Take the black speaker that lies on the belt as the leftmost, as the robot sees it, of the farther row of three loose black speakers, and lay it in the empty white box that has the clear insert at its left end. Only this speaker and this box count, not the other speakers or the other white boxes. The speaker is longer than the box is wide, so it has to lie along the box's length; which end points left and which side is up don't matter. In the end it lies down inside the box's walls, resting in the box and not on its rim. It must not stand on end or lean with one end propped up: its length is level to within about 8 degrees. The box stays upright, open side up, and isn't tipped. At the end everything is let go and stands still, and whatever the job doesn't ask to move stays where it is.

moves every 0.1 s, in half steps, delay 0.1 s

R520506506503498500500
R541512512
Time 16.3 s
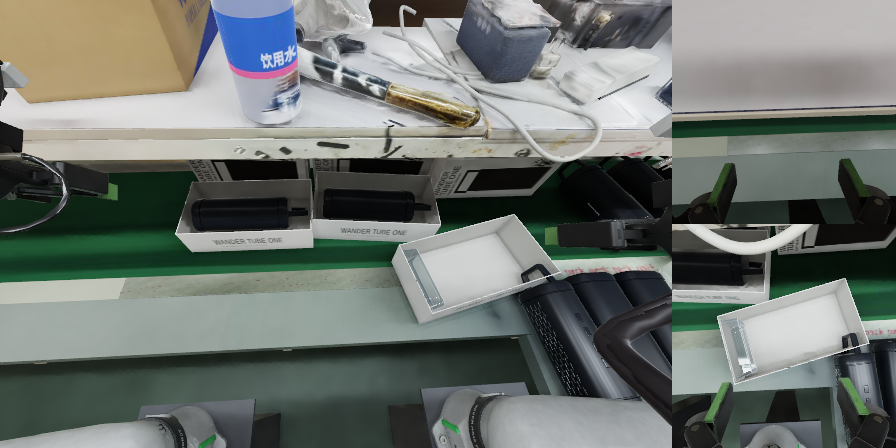C557 R589580300496587548600502504091e578569158 L409580316498588547600499505090e433536168

R567522520506496500500
R590528526507496499500
R590528526507496499500
R592532526507496496500e470456514
R597532528507496496500e471450519
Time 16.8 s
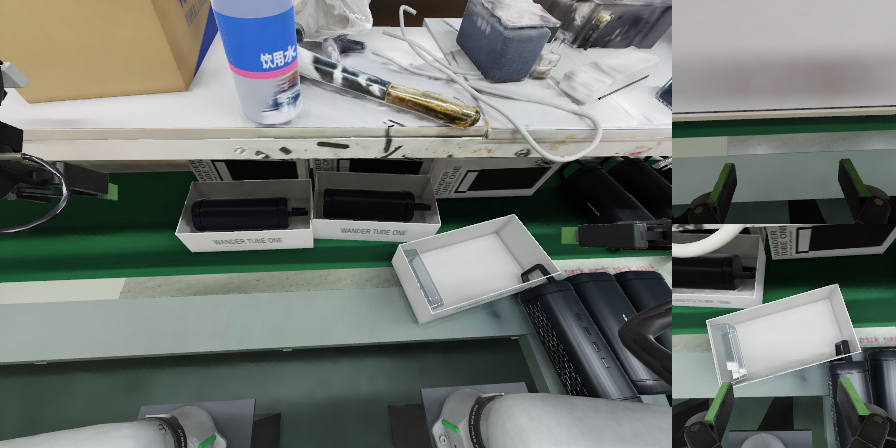C557 R600583303492585551600505507091e578566159 L409580316498588547600499505090e433536168

R602536528509496495500
R587532521506498495500
R585534522506498495500
R587536523507496496500
R597540525507496496500
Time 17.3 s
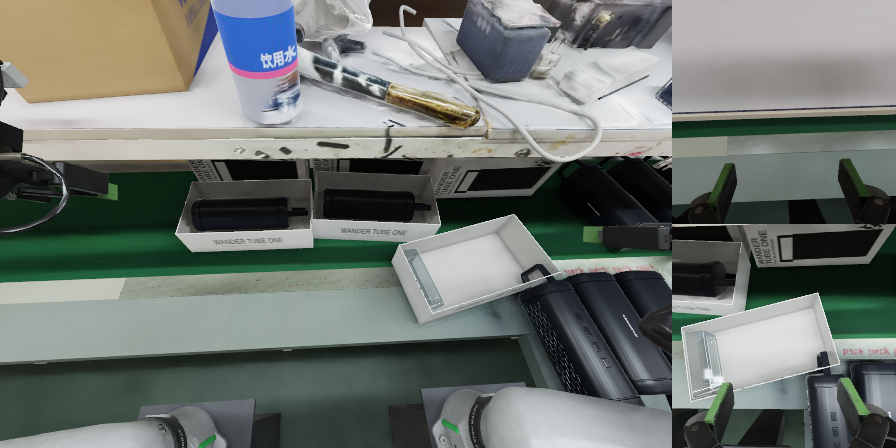C557 R614589307491583555599504509091e577559162 L409580316498588547600499505090e433536168

R581534520504498496500
R586536519506498495500
R593534521506498495500
R602538523507496496500
R586532519504496496500
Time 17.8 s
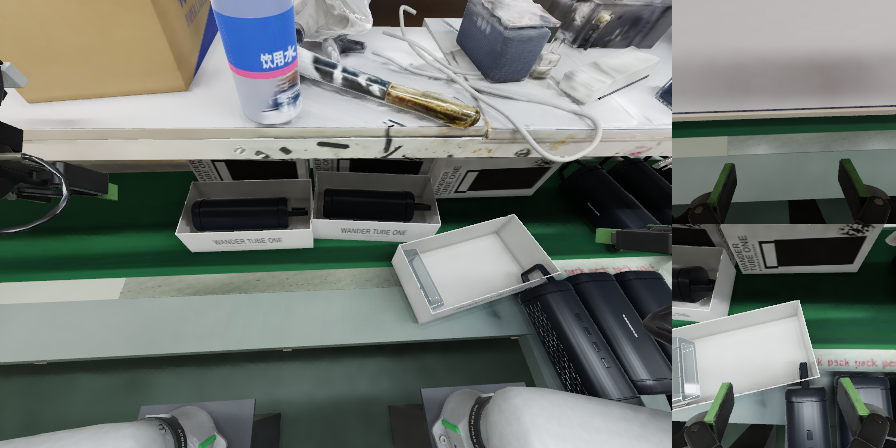C557 R627596311489580560599505511091e581551165 L409580316498588547600499505090e433536168

R587532523504496496500
R587534529506496495500
R595538532507494493500
R580532527506496495500e575470531
R582534527504496496500e581474534
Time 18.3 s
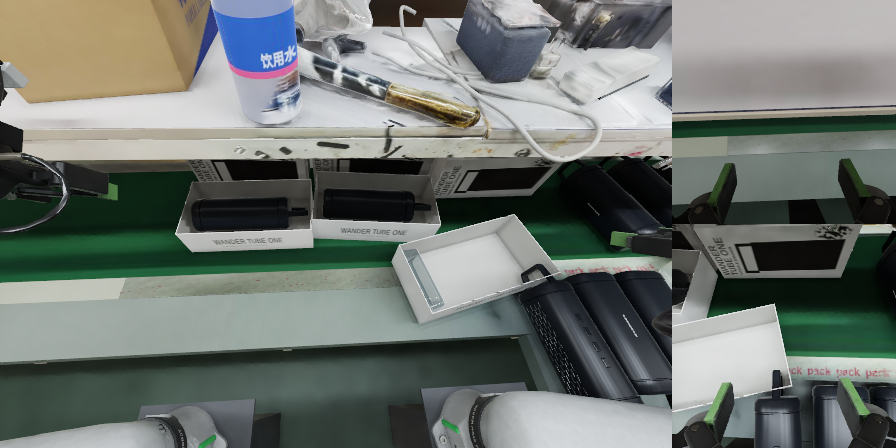C557 R641603314488577563599505513091e590545170 L409580316498588547600499505090e433536168

R585534530506494495500
R593538534506494495500
R581532529506496495500
R582534530506496495500
R586536532506496495500
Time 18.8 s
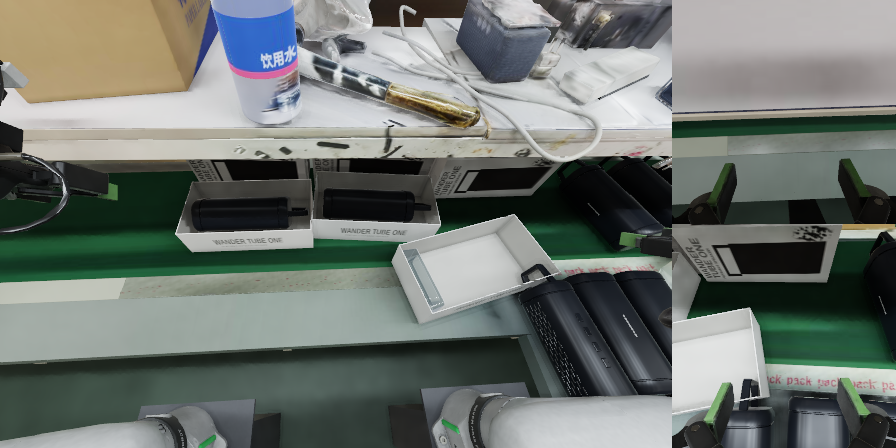C557 R652609318486574566599505515091e602542175 L409580316498588547600499505090e433536168

R595540535507496493500
R579532530506496495500
R582532533506496495500
R585534536506496495500
R593538539507496493500
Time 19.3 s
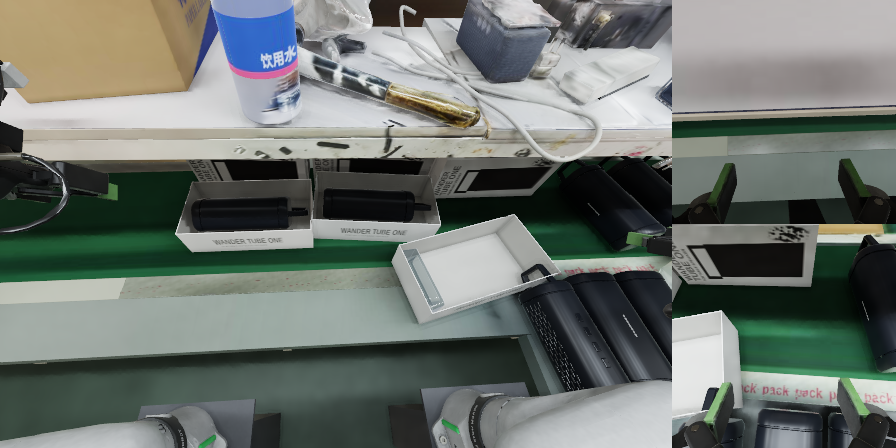C557 R666616324485571569598505517091e616543182 L409580316498588547600499505090e433536168

R578532534506496495500
R579530539506496495500
R580528543509496495500
R589532549510496496500
R573526544510496496500
